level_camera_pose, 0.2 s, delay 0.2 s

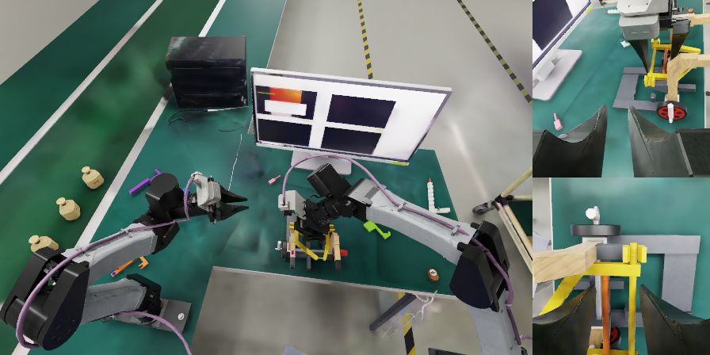R 108 767 392, -58 81 5, 6 -1 100, 41. L -59 657 418, 98 2 18, 17 23 -96, 19. Camera 869, 0 79 61, 100 0 0
R527692348442581505506499600041 L485664354598502518517523404019

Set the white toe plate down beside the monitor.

R535672348440579506506497600087 L485664354598502518517522404019
